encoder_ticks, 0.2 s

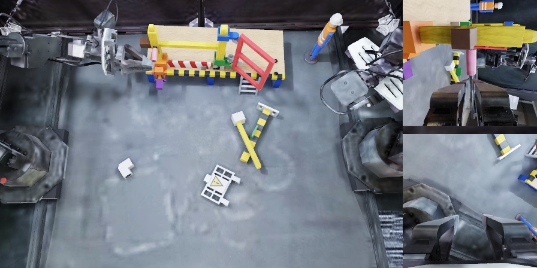R joints -34 -37 37 0 88 -61, 94 -326 212, 1 1 -100, 89 46 1, 32. L joints 62 5 49 -101 63 54, 211 134 156, -7 -96 -25, -3 -25 97, 2. Camera -177 20 787, 31 -1 -95, -3 -100 0
1663,1632,2466,2050,3054,1358,32,2754,2110,2601,896,2767,2660,2

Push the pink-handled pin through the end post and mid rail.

1663,1632,2466,2050,3054,1358,32,2760,2118,2588,903,2771,2655,1
